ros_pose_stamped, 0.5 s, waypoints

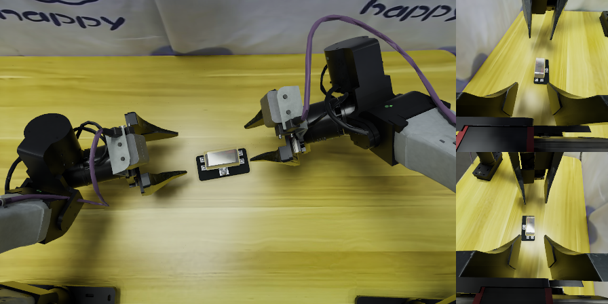R 287 -23 102, -16 92 -36, 98 20 7, 54. L 271 115 67, 29 -93 -22, -96 -29 -6, 68. Camera 143 11 629, 23 2 -97, 3 -100 -1
right_pose: {position: {x: 0.2866, y: -0.0231, z: 0.1017}, orientation: {x: -0.506, y: -0.651, z: -0.379, w: 0.420}}
right_gripper: {position: 0.0536}
left_pose: {position: {x: 0.2713, y: 0.1149, z: 0.0665}, orientation: {x: 0.615, y: -0.483, z: 0.514, w: 0.352}}
left_gripper: {position: 0.0685}

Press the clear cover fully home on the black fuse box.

right_pose: {position: {x: 0.2876, y: -0.0211, z: 0.1165}, orientation: {x: -0.490, y: -0.655, z: -0.395, w: 0.417}}
right_gripper: {position: 0.0542}
left_pose: {position: {x: 0.2601, y: 0.1274, z: 0.0942}, orientation: {x: 0.566, y: -0.510, z: 0.534, w: 0.366}}
left_gripper: {position: 0.0696}
